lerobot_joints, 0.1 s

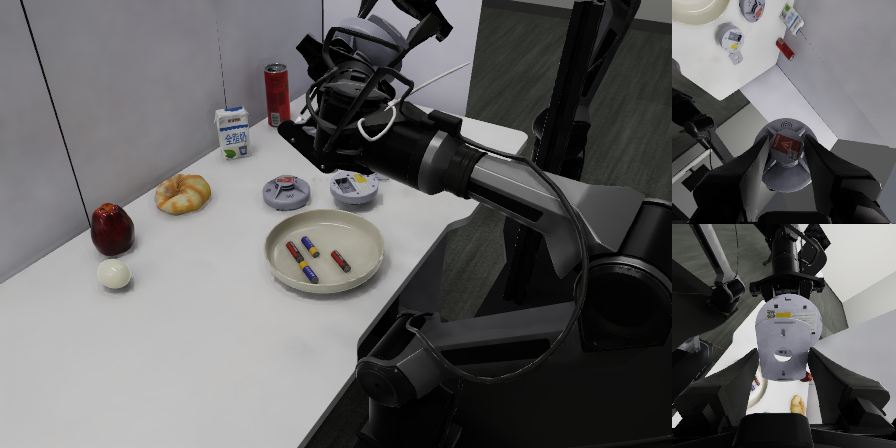R joints 41 80 -83 46 57 -100, 188 35 401, 7 87 -49, 74 29 61, 60. L joints -2 42 -42 -75 57 -58, 183 119 382, 51 -84 -18, 70 28 66, 42. Camera -159 683 651, 43 -67 -60, -84 -54 -1
{"right_j1.pos": 40.6, "right_j2.pos": 80.2, "right_j3.pos": -83.5, "right_j4.pos": 45.6, "right_j5.pos": 57.1, "right_j6.pos": -99.5, "right_grip.pos": 60, "left_j1.pos": -2.4, "left_j2.pos": 41.5, "left_j3.pos": -41.8, "left_j4.pos": -75.5, "left_j5.pos": 57.3, "left_j6.pos": -58.2, "left_grip.pos": 42}

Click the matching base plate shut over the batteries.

{"right_j1.pos": 44.1, "right_j2.pos": 81.8, "right_j3.pos": -85.4, "right_j4.pos": 46.5, "right_j5.pos": 54.2, "right_j6.pos": -101.6, "right_grip.pos": 45, "left_j1.pos": -2.4, "left_j2.pos": 41.5, "left_j3.pos": -41.8, "left_j4.pos": -75.5, "left_j5.pos": 57.3, "left_j6.pos": -58.2, "left_grip.pos": 20}
